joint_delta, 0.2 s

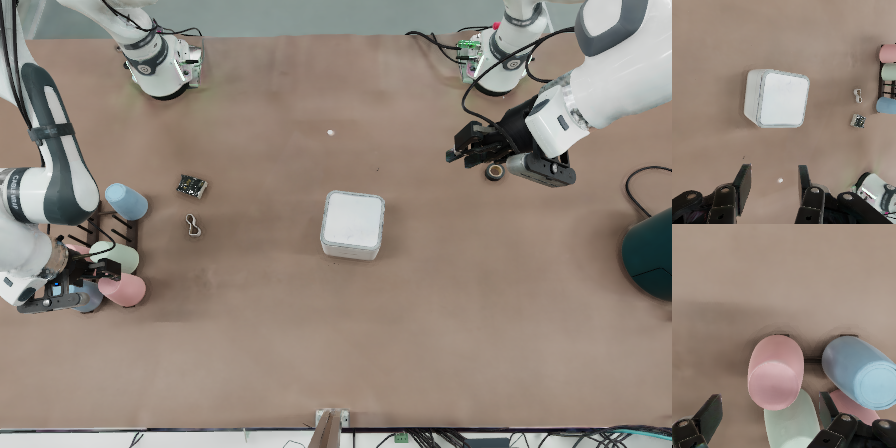R joints 1 29 -2 -96 2 126 -10, 674 -523 158, -1 0 -100, 18 -98 -1, 79. L joints -9 -2 -8 -107 -33 108 -7, 513 248 416, -9 -52 -85, 3 -85 52, 40. Camera 873 34 1054, -35 -1 -94, 0 100 -2

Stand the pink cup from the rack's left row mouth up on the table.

R500525502490500547496501 L500499500498497501501501
